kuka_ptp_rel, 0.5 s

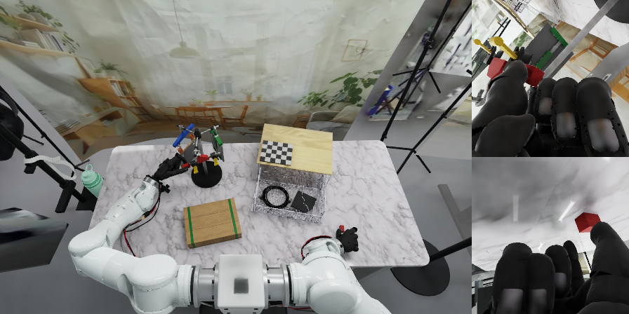R joints -117 -51 74 -97 28 46 -72, 291 -484 30, 81 -12 -58, 14 99 0, 31, tips -1 -124 193, 17 -153 191, 11 -119 114, 15 -111 103, 21 -115 96. L joints 41 -27 -8 -77 -20 -35 23, 536 239 257, 12 -97 -19, 99 12 4, 14, tips -22 143 198, -15 154 196, -11 118 119, -7 115 105, 2 117 92. Camera -119 -7 1290, 56 2 -83, -1 -100 -3

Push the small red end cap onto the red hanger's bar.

R: PTP_REL {A1 4.13, A2 -1.21, A3 -1.79, A4 3.74, A5 -0.56, A6 0.04, A7 1.21}
R: GRIP(25.8)
L: GRIP(0.0)
